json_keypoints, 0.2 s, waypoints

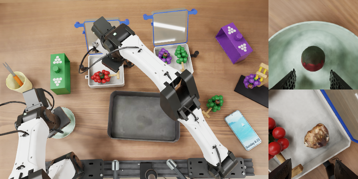R 403 108 76, 13 12 -98, 83 -55 4, 49. L 167 321 49, 12 5 -99, 62 -79 3, 44. Camera 28 34 902, 30 0 -95, -2 -100 -1
{"right": {"points": [387.6, 93.3, 194.4, 374.3, 126.9, 74.8, 432.0, 88.3, 77.7]}, "left": {"points": [152.8, 314.3, 168.3, 186.8, 295.5, 50.4, 147.2, 346.0, 48.3]}}

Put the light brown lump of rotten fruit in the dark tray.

{"right": {"points": [387.6, 93.3, 194.4, 374.1, 127.0, 74.8, 432.3, 88.2, 77.7]}, "left": {"points": [159.7, 322.1, 218.2, 199.2, 310.3, 101.6, 162.6, 358.1, 99.9]}}
